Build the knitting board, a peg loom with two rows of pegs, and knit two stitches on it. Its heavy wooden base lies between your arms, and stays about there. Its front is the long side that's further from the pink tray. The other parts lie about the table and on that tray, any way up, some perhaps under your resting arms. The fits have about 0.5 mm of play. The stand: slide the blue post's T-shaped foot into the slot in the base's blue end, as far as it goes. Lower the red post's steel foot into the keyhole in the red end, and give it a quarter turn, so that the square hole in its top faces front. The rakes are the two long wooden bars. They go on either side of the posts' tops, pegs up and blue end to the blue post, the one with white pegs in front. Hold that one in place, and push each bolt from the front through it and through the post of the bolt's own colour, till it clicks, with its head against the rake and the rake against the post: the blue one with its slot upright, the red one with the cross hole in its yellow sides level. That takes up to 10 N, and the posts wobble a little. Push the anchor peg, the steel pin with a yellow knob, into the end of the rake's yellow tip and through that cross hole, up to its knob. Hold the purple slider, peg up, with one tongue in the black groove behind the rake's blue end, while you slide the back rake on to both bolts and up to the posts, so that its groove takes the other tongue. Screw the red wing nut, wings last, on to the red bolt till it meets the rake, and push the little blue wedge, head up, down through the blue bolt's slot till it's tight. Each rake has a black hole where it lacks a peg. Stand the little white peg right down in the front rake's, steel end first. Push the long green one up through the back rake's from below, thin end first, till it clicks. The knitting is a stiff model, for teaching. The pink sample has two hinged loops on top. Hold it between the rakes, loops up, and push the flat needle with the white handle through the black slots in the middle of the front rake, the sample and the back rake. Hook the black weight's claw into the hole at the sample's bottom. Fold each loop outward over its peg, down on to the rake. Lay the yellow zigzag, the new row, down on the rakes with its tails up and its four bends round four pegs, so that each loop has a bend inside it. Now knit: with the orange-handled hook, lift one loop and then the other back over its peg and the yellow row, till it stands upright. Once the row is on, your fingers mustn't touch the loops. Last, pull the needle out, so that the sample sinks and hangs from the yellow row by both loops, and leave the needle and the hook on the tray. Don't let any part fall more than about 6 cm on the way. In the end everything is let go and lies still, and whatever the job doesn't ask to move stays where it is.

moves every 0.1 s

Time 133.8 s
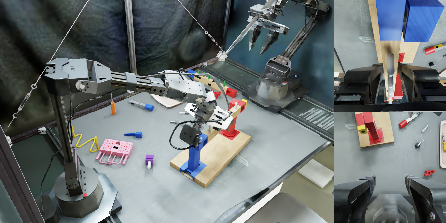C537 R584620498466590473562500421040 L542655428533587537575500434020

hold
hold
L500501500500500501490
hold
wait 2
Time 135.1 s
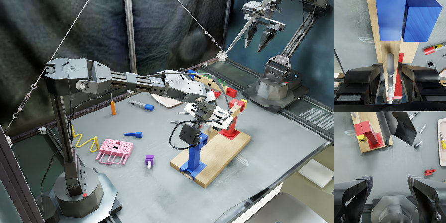C537 R578616494469592477553497415048 L542655428532587537575500434020

R472500484500513496500
R472506485500513497500
R470510484500513497500
R471512485500513497500
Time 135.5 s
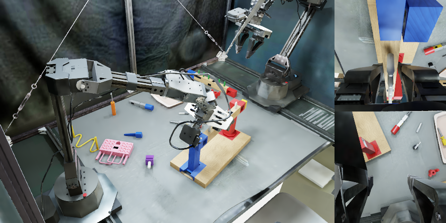C537 R569620488471594483538495408048 L542655428532587537575500434020

R472515486501513497500
R471518486500513497500
R470520485500514497500
R471522486500514498500
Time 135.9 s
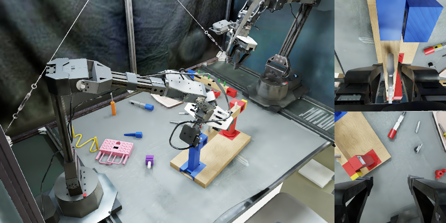C537 R559629482475596489522494403048 L542655428532587537575500434020

R472524488501513499500
R472524489501513499500
R481514493500508500500
R483515494500508500500
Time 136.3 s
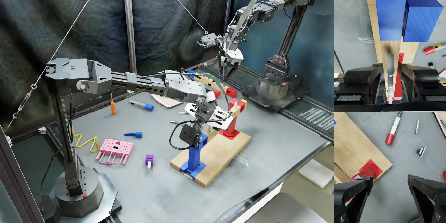C537 R552638478477597494508496400048 L542655428532587537575500434020

R480520494500510500500
R477526492500512500500
R484516496500508500500
R485517497500508501500
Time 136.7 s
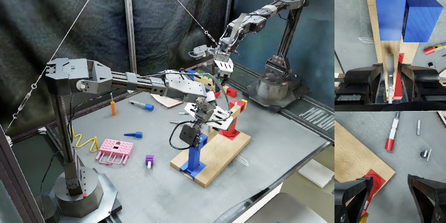C537 R546647476479598497497497400048 L542655428532587537575500434020

R484523497500509500500
R481529496501510500500
R487520499501507500500
R490521500501507500500
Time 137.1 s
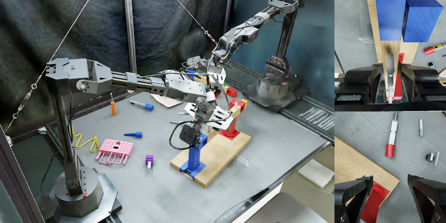C537 R541657474480598501487498401048 L542655428532587537575500434020

R488525500500508500500
R487533500501509500500
R491521502501506500500
R493519503500505500500
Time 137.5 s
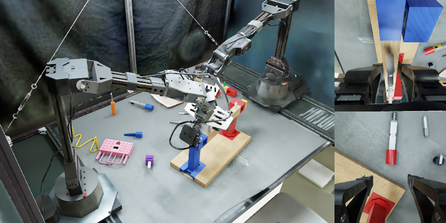C537 R537668472482598503479499402048 L542655428532587537575500434020

R494520503500505500500
R494522504500505501500
R495518504501504501500
R496513504501503501500
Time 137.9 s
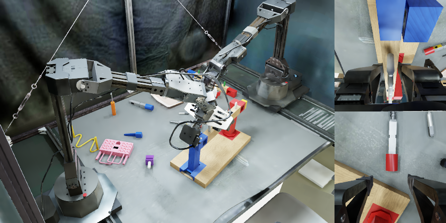C537 R536676472482598504474500403048 L542655428532587537575500434020

R497510504
R498507504500502501500
R498505504
R498503505
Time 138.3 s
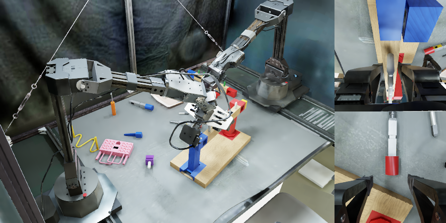C537 R535680472483598505473500404048 L542655428532587537575500434020

R498503505
R498504505500502500500
R498502504
R499498504
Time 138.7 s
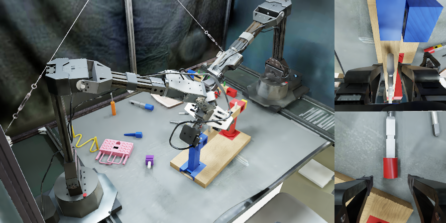C537 R535683473484598506472501404048 L542655428532587537575500434020

R499495502
R499495503
R499494503
R499495502
R499495503
R499494503
R499494503
R499494503
R499494503
R499494502
R500494502
R500495502
R499494501
R499494501
R500494502
R500494502
R499502502
R497507502
R498508503
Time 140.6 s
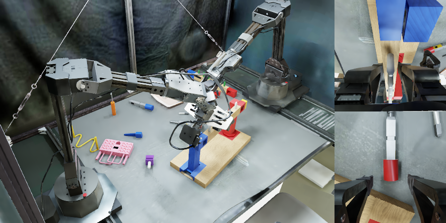C537 R534685473483598505471500404048 L542655428532587537575500434020

R498507503500500501500
R498508503
R498508503
R498505503
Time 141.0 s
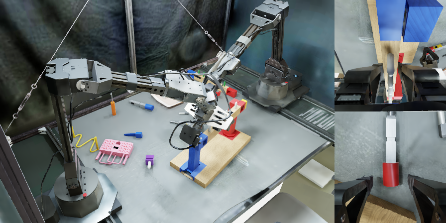C537 R534689473483598505472500404048 L542655428532587537575500434020

R499504503
R499505503
R498505503
R498505503
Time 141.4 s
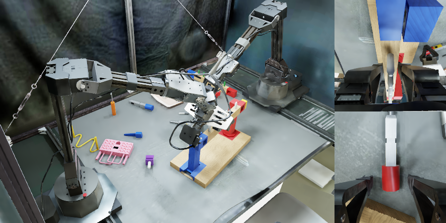C537 R533692474483598505472500404048 L542655428532587537575500434020

R499502503
R499500502
R500498502
R500498502
R500498502
R500498503
R500498502
R500498502
R500498503
R500498503
R500498502
R500498503
R500498502
R501499503
R500498503
R500498502
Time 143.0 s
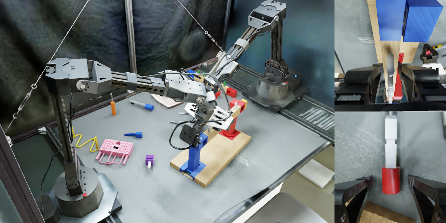C537 R533692474483598505472500404048 L542655428532587537575500434020

R500498502500499501460
R500498502500499501460
R501498503500500500467
R501498502500500500478
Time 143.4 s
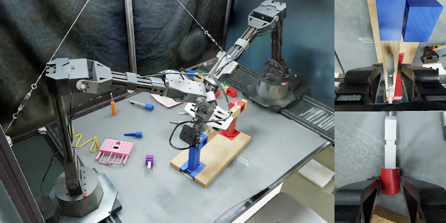C537 R533692474482598505472500404024 L542655428532587537575500434020

R501498502500500500478
R501498502500500500478
R501498502
R501498502
R501498502
R501498503
R501498502
R501498502
R501498502
R501498502
R501498502
R501498502
R500497501
R500498502
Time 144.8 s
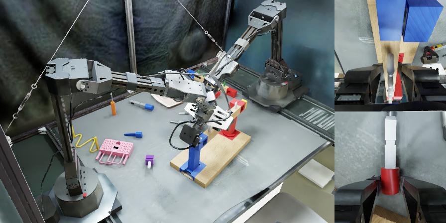C537 R533692474482598505472500404024 L542655428532587537575500434020

R501498501
hold
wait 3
R499487500
R499475500
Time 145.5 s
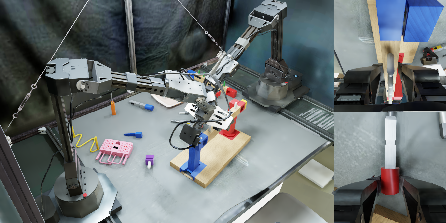C537 R534691475484599506472501404024 L542655428532587537575500434020

R495458497
R491446493
R490436487498501503490
R492433482498501504490
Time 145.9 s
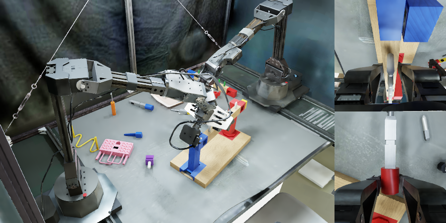C537 R533675474484599507470502405023 L542655428532587537575500434020

R499433474498502504490
R505434467497502504490
R514439461496503503490
R520442461495504503490
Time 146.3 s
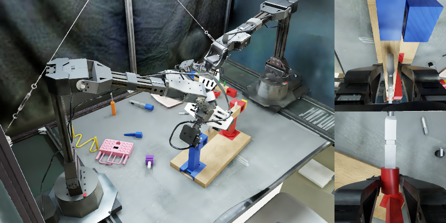C537 R536655465483598506465499406023 L542655428532587537575500434020

R527447459495505503490
R532450458495505504490
R532460461495505503490
R531467466495504503490
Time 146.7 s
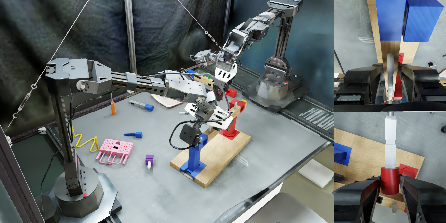C537 R547642453482598503458495409023 L542655428532587537575500434020

R528471471496504503490
R518479480497502502490
R520482480497502502490
R524482478496504502490
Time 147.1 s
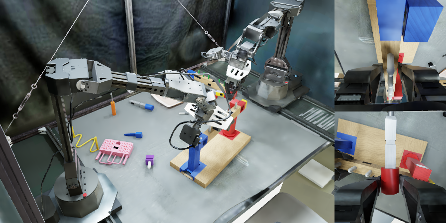C537 R555637446482598502453493412023 L542655428532587537575500434020

R531481473496505502490
R523484478497502502490
R523487480497502502490
R527490480497504501490
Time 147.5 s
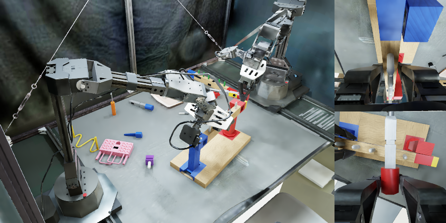C537 R564634440482598501448492415023 L542655428532587537575500434020

R533490477498505501490
R526491480
R525497482499502501490
R528502482500504501490
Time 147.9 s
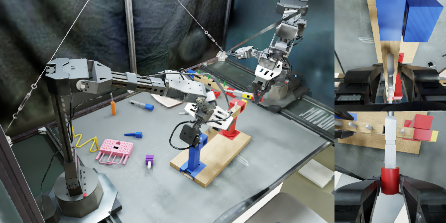C537 R574633435482598501443490418023 L542655428532587537575500434020

R534504478500505501490
R527503482
R526507484501502501490
R527512485501505501490
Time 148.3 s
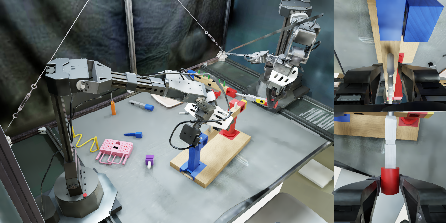C537 R584635430482598502438491422023 L542655428532587537575500434020

R534517484502505501490
R526513487
R521521492505501501490
R519530496506503501490
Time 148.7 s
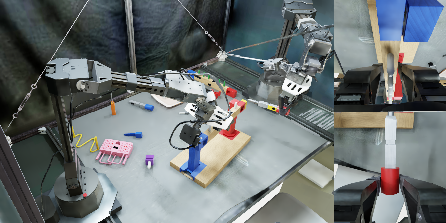C537 R592640427482598506434493425023 L542655428532587537575500434020

R519533497507504501490
R513531500506501501490
R504528503506500501490
R498523505504500501490
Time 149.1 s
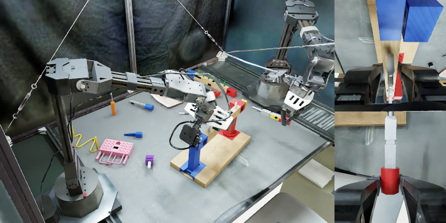C537 R596650428483598512433497426023 L542655428532587537575500434020

R497519504504501501490
R497513503503501502490
R496510503
R495508503
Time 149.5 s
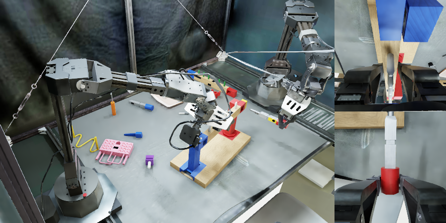C537 R596654429482597515433499426023 L542655428532587537575500434020

R494507504
R493506505
R493504504501500500490
R494502504
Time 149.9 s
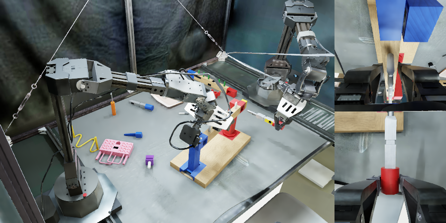C537 R594657431482597517432500427023 L542655428532587537575500434020

R495500503
R498499501
R500497500
R500497499
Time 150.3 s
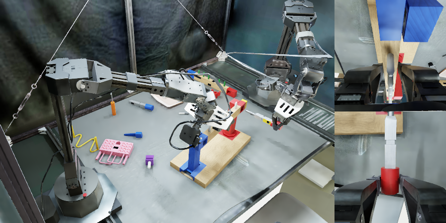C537 R593658432483597518432501427023 L542655428532587537575500434020

R499496499
R500496498
R500496498
R500497498
R500496498
R500497498
R500496498
R500497498
R500496498
R499496498
R499496498
R500496498
R499496498
R500496499
R498496500501500498490
R496496501504500495490
R496496499503500496490
R497498497
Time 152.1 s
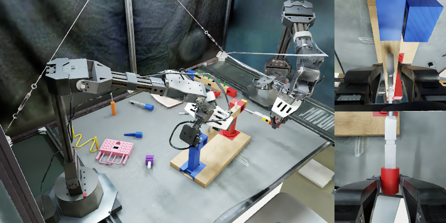C537 R592657433487597521432506427023 L542655428532587537575500434020

R499499496
R499499496
R500499495
R500499495
R499499496
R500500495
R500500496
R499500496
R499500496
R499500496
R499500496
R500500496
R498500497
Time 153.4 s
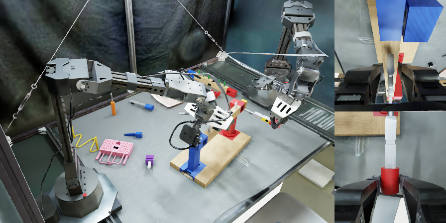C537 R592657433487597521432507427023 L542655428532587537575500434020

R496500498
R497499499
R497499499
R498499498
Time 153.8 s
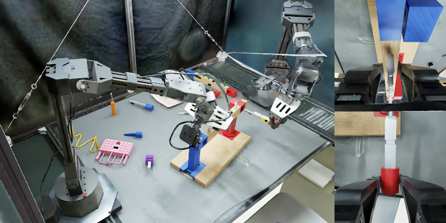C537 R591656433487597521432507427023 L542655428532587537575500434020

R499499499
hold
hold
R499499499
R499499499
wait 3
R497500502
R494501504
R493501506
R492501508500501501490
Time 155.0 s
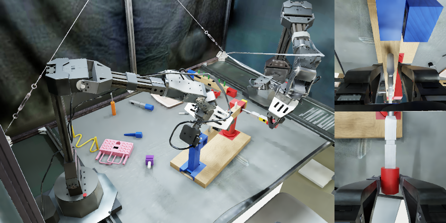C537 R589657433487597521432506427023 L542655428532587537575500434020

R494501509
R494499509
R495497508
R497497506
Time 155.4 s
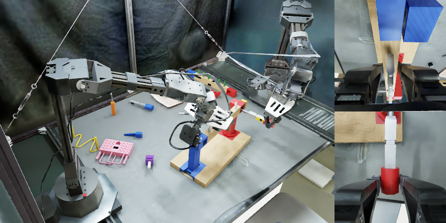C537 R588657435486597521432506427023 L542655428532587537575500434020

R498497505
R499497504
R499497505
R499497504
R499497504
R499497504
R499497504
R499497504
R499497504
R499497504
R499497504
R499497504
R499497504
R497497507
R495497509
R495496509
R495496509
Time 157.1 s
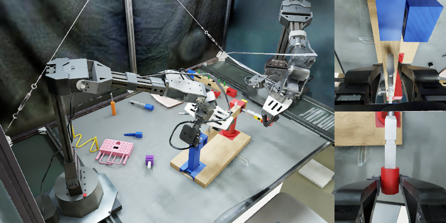C537 R586657437486597521432506427023 L542655428532587537575500434020

R496497509
R497497507
R498498505
R499497504
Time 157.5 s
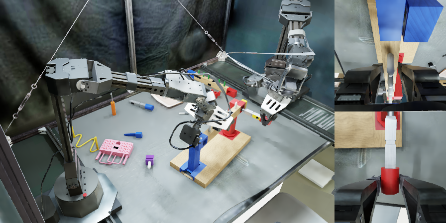C537 R585657438486597521432506427023 L542655428532587537575500434020

R499497504
R500498503
R501499503
R500499503
R500499503
R500498502
R500498502
R500498502
R500498502
R500498502
R500499502
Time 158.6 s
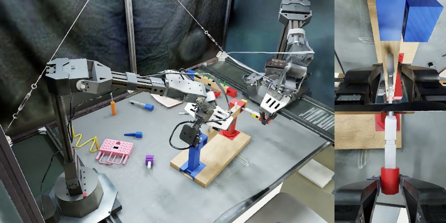C537 R585656438486597520432506427023 L542655428532587537575500434020

hold
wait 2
R499500503
R496501504
R494500505
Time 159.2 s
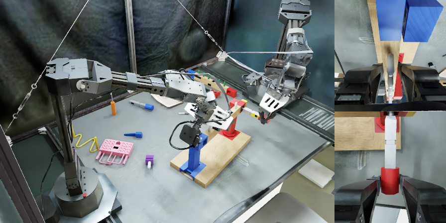C537 R584656439486597521432506427023 L542655428532587537575500434020

R494500506
R496500504
R499501502
hold
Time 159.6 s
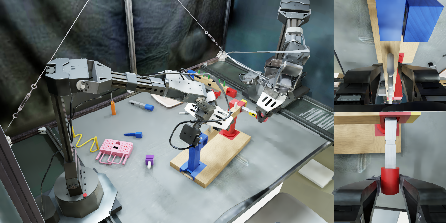C537 R583656441486597521432506427023 L542655428532587537575500434020

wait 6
R490500508502502500490 L499500501
R481500514503504501490 L498501501
R479499516503504501490 L498501501
R483499512502503501490
